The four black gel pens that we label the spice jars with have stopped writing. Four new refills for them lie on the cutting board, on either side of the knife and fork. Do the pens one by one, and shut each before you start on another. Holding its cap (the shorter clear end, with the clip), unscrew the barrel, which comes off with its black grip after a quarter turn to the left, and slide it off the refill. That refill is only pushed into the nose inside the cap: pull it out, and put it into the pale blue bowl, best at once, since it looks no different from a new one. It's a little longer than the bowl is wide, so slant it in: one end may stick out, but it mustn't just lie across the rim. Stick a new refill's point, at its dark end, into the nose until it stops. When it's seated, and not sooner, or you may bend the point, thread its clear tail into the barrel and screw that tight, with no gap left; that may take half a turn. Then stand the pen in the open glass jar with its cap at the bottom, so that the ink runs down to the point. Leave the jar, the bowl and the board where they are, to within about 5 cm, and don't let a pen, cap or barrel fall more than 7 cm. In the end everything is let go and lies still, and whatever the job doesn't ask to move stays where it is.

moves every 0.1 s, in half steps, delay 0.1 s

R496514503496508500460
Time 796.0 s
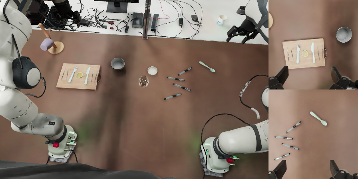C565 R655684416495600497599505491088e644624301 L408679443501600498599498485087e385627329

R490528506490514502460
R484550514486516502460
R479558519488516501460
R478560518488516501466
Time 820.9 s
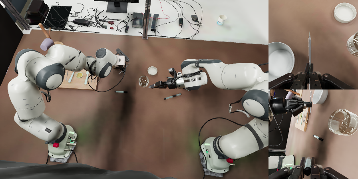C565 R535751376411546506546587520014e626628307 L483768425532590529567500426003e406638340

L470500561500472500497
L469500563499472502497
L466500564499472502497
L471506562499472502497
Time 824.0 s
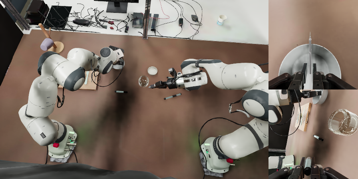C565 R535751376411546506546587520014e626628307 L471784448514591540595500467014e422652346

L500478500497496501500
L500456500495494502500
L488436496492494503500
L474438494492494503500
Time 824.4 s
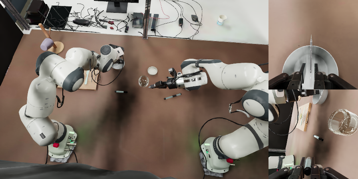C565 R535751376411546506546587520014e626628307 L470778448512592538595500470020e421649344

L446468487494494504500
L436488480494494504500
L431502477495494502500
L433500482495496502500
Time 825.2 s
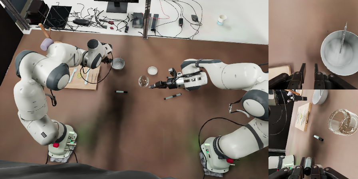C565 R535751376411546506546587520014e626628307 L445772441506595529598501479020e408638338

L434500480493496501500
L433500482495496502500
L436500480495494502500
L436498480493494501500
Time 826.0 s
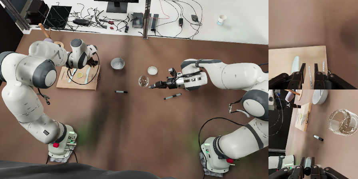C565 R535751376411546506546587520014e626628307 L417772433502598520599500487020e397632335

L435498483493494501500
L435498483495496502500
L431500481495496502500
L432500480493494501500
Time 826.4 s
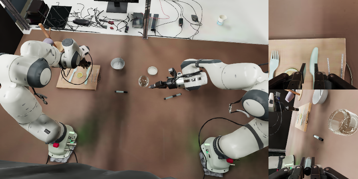C565 R535751376411546506546587520014e626628307 L403772429501599515600500491020e392630333

L434498480493494501500
L433498482494496499500
L434498480494496499500
L433500482493494501500
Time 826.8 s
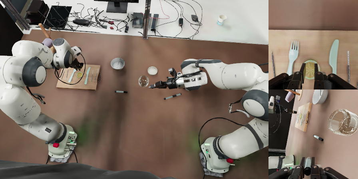C565 R535751376411546506546587520014e626628307 L389772425500600510600500495020e388629332

L435498483493494501500
L437500482493496501500
L461498489
L467498490497498501500
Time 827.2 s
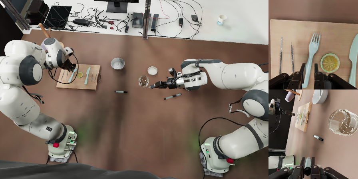C565 R535751376411546506546587520014e626628307 L376772421500600505600500499020e384628331

L469500491497496501500
L456502489
L470500494497498501500
L485508495
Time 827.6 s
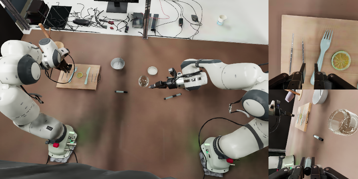C565 R535751376411546506546587520014e626628307 L369773419500600503600500502020e383628331

L490512497
L485516499497498501500
L487514500
L490510502
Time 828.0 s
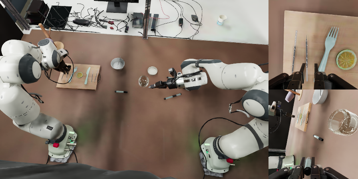C565 R535751376411546506546587520014e626628307 L367775418500600501600500503020e383629333

L490510502500498500500
L489512499
L491512500
L496506503
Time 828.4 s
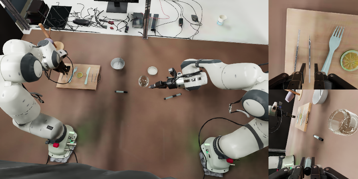C565 R535751376411546506546587520014e626628307 L365777418500600500600500504020e383630334

hold
hold
hold
hold
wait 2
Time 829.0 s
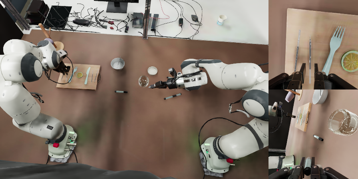C565 R535751376411546506546587520014e626628307 L365777418500600501600500504020e383630335

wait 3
L500512496498502499494
L499524493498502499494
L498534495498502499495
L499532497
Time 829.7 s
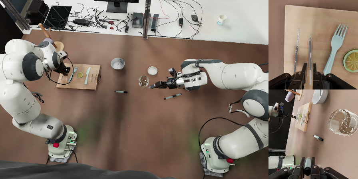C565 R535751376411546506546587520014e626628307 L365780417500600500600500503014e383631336

L501520498
L502508501
L502502501
L500504500
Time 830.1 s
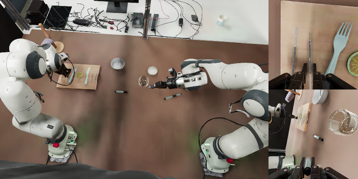C565 R535751376411546506546587520014e626628307 L364784417500600499600500502014e384633340

L500506500
L500506500
L500506500500500500486
L500506500500500500486
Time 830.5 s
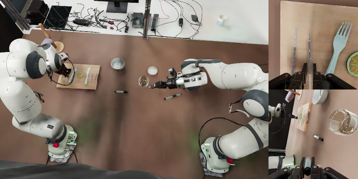C565 R535751376411546506546587520014e626628307 L365785417500600500600500502014e384633340

L500506500500500500488
L504506497
L504506497
L504506497
L515488496502510501497
L526470493504518500497
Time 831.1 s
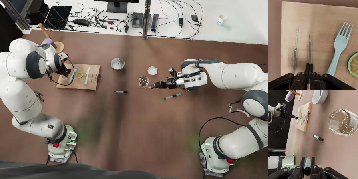C565 R535751376411546506546587520014e626628307 L364785417500600500600500502003e384633340

L548462484506520501497
L556468477507520499497
L565482477506520501497
L566484479506518501497
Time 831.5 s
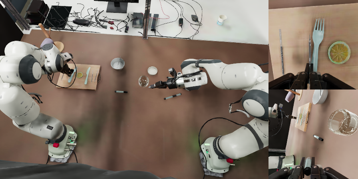C565 R535751376411546506546587520014e626628307 L375778415501600504599500485003e383628332

L563482480504518500497
L563482478505520498497
L564488478505520498497
L565490477505520498497
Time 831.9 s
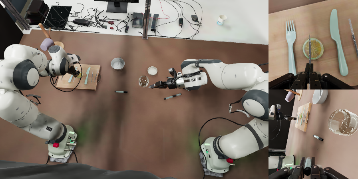C565 R535751376411546506546587520014e626628307 L388775411502600508596500471003e384626326

L567492478505520498497
L564494478506518496497
L564496478506518496497
L566496479506520496497
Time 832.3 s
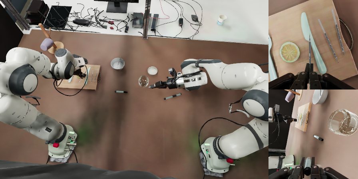C565 R535751376411546506546587520014e626628307 L402774407505599511590500457003e385625322

L568494480506520496497
L567496478504520496497
L567496478504520497497
L566494479504518496497
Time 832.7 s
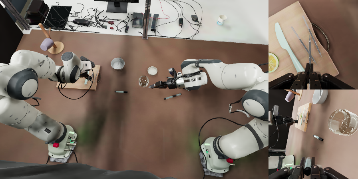C565 R535751376411546506546587520014e626628307 L417773403509599514582500443003e388624320

L566494479504518496497
L564496478504520496497
L566496479504520496497
L568496480504520496497
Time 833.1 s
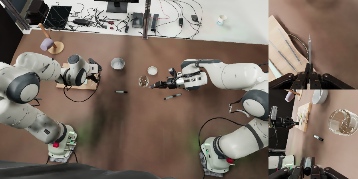C565 R535751376411546506546587520014e626628307 L431772399514598516573500432003e390624318

L568498480504520496497
L567498482504518496497
L565498481503518495497
L565496481503520495497
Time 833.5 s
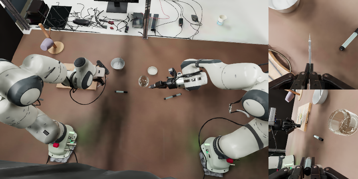C565 R535751376411546506546587520014e626628307 L445772395519597516562501422003e394625318

L569496483503520495497
L569496483503520495497
L567498482503520495497
L567498482503518495497
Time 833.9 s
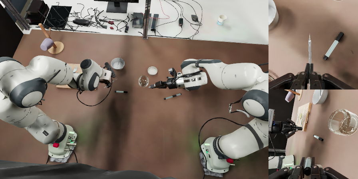C565 R535751376411546506546587520014e626628307 L458771391525596515551500414003e397625318

L567498482503518495498
L567496482503520495497
L567496482503520495497
L567496482501520494497
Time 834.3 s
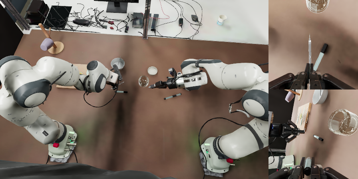C565 R535751376411546506546587520014e626628307 L472770387530594513538501407003e401627320

L567496482501520494497
L566496484501520494498
L564496483501520494498
L567496482501520494497
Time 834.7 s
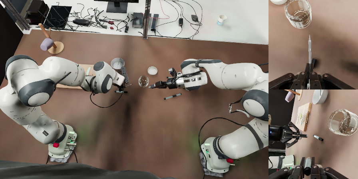C565 R535751376411546506546587520014e626628307 L488769383537593509521501402003e405629322

L567494482500520496498
L565494481500518496497
L538496490499510497498
L530494493499510497497
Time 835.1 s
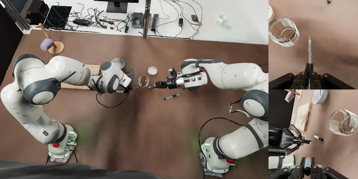C565 R535751376411546506546587520014e626628307 L501768379541591504508500400003e409631325

L530492493499512497498
L540488491500512496498
L527496495501508498497
L527488495501512498497
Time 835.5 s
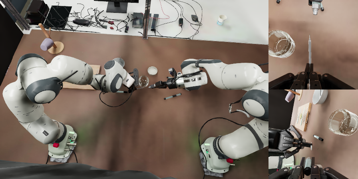C565 R535751376411546506546587520014e626628307 L508766378543590501501500400003e410632327

L540474495500518496498
L530478497497512496498
L506496501
L494506499
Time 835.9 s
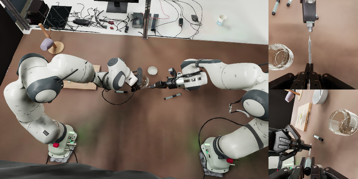C565 R535751376411546506546587520014e626628307 L514762377545589496493500400003e410633327

hold
hold
hold
hold
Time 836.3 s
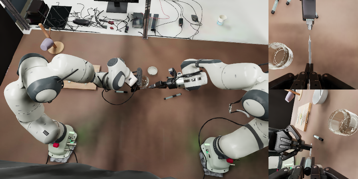C565 R535751376411546506546587520014e626628307 L513763377545589496492500400003e410633328

L499498497
L500498496500496500498
L506494496
L513492497
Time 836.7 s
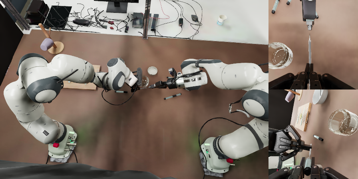C565 R535751376411546506546587520014e626628307 L514763377545589497493500400003e410633327

L516492499
L515494501
L520494501
L522492500
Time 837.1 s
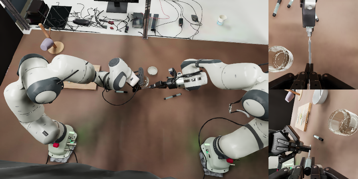C565 R535751376411546506546587520014e626628307 L516761376545589498494500400003e411633327

L528490498
L527488500
L518494500
L515496501
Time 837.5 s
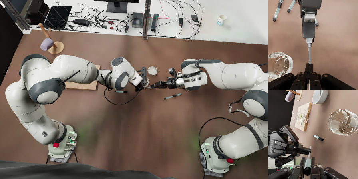C565 R535751376411546506546587520014e626628307 L521759376545589498494500400003e412633326

L513496500
L518492500
L512496499
L511498501
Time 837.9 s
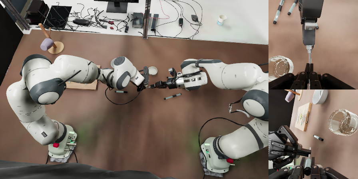C565 R535751376411546506546587520014e626628307 L524757376545589497494500400003e413634326

L513496500
L516494499
L516494499
L511496501
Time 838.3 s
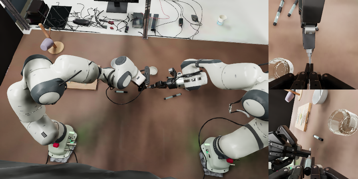C565 R535751376411546506546587520014e626628307 L525756375545589497494500400003e414634326

L511496501
L509496500
L509496500
L509496500
R496498498 L507496499
R496498498 L507496499
R496498498 L507496499
R496498498 L507496499
R496500498 L507496499
R496500498 L507496499
R496500498 L507496499
R496500498 L507496499
R496500498 L507498499501500498526
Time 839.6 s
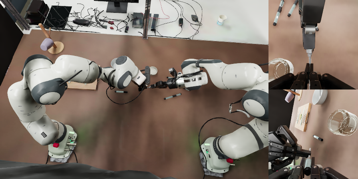C565 R535751376411546506546587520014e626628307 L526756376544590497494500400003e414634327

R496500498 L504498500501500498526
R496500498 L503500499500500500524
R503500504 L488508501499500502514
R503500504 L469518505499500506500
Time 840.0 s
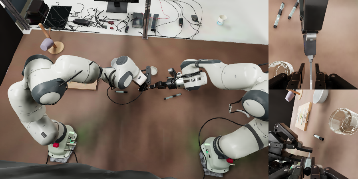C565 R534751375411546505546587520014e626628307 L528755375546589498494500400024e415634326

L452526503500502513500
L434532503500502518500
L436528504501500516500
L434530503502500514500
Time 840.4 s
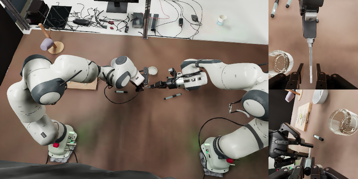C565 R535751376411546506546587520014e626628307 L521759376539592497493500400029e414634326

L432534502501500516500
L435530505501500516500
L435528510501500516500
L434528512501500516500
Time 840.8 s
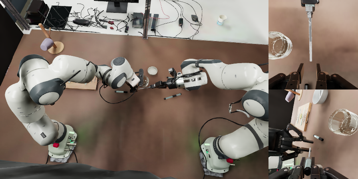C565 R535751376411546506546587520014e626628307 L509765377530595498493500400029e412633326

L433530509501500516500
L436528508501500516500
L433528509501500516500
L432528511501500516500
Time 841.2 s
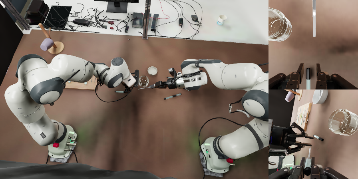C565 R535751376411546506546587520014e626628307 L497771379519598499493500400029e412633326

L435528510502500514500
L458518504500500509500
L463518502500500509500
L462518504500500509500
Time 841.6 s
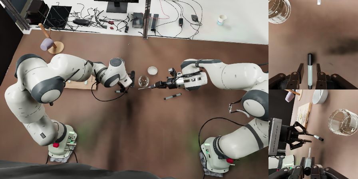C565 R535751376411546506546587520014e626628307 L486776382510599499493500400029e411633327

L456522507501500512500
L471514504501500507500
L482516500
L486520497500500504500
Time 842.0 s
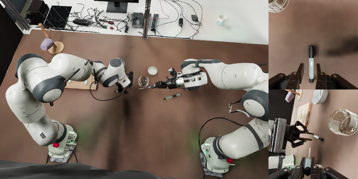C565 R535751376411546506546587520014e626628307 L481779383505600500493500400029e412633327

L482524500499500506500
L484520501
L487514500500500504500
L484516501
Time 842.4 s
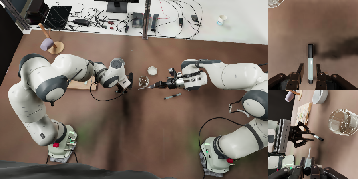C565 R535751376411546506546587520014e626628307 L480782383503600500493500400029e413635329

L485518499499500506500
L488514501
L491508500
L492502498
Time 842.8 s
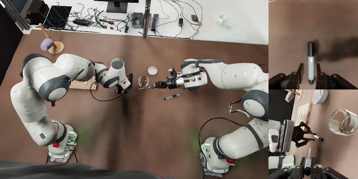C565 R535751376411546506546587520014e626628307 L478784383500600500493500400029e414636330

L490502497
L490502497
L490502497
L492502498
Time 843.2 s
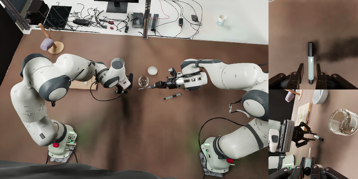C565 R535751376411546506546587520014e626628307 L478785383500600500493500400029e414636330

L494500499
hold
hold
hold
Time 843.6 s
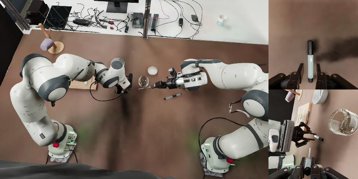C565 R535751376411546506546587520014e626628307 L477785383500600500493500400029e414636330

hold
L500514500
L500528500
L500536500
L501532503
L503512504500500500471
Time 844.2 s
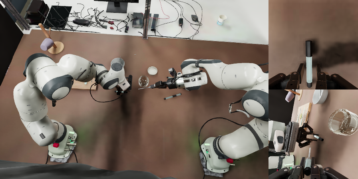C565 R535751376411546506546587520014e626628307 L477789383500600500493500400029e416638331

L503502504500500500471
L502500501500500500474
L500502500500500500485
L500502500500500500488
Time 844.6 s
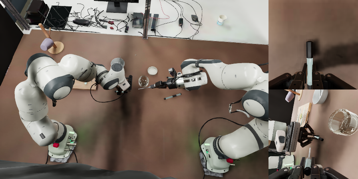C565 R535751376411546506546587520014e626628307 L477791383500600500493500400012e416638332

L502502501500500500488
L509478496500500487488
L517456493498500472490
L533442478496500467490
L549444469495500469490
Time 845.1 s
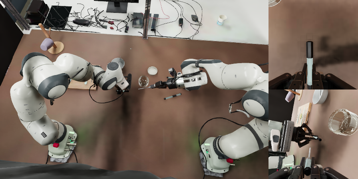C565 R535751376411546506546587520014e626628307 L480785383512599500493501400012e413636332

L577452467496500467490
L575452479497500465490
L555458494498500468490
L550464494498500468490
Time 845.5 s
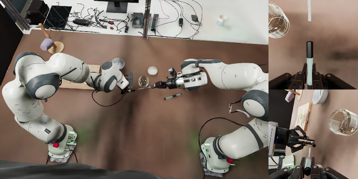C565 R535751376411546506546587520014e626628307 L494774378535594498493500400012e407633330

L530482495498500481490
L510498498499500493490
hold
hold
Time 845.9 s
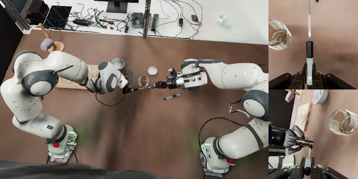C565 R535751376411546506546587520014e626628307 L499771377545589497493500400012e404633333

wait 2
L501498498
L501496498
L508494497
L514490498
L521488497
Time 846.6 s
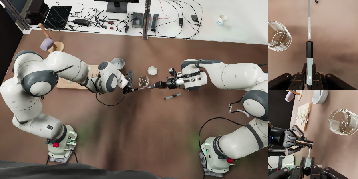C565 R535751376411546506546587520014e626628307 L500771377545589497494500400012e404633333

L521488499
L532482498
L546476498
L555472496
